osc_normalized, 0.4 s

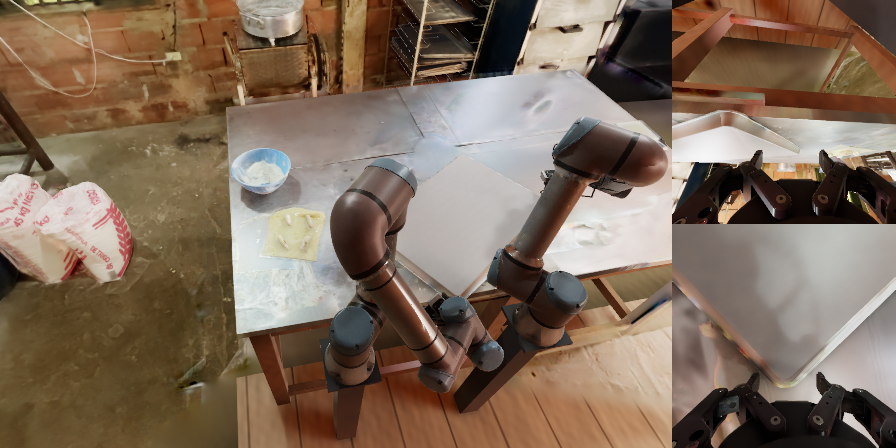R 479 -632 14, 0 1 -100, 98 -20 0, 88. L 116 28 85, 84 9 -53, -10 100 0, 88. Camera -418 432 1167, 63 -12 -76, -19 -98 0

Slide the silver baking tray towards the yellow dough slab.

[0.089, 0.122, -0.002, -0.012, 0.005, 0.027, -1.00, 0.000, 0.000, 0.000, 0.000, 0.000, 0.000, -1.00]
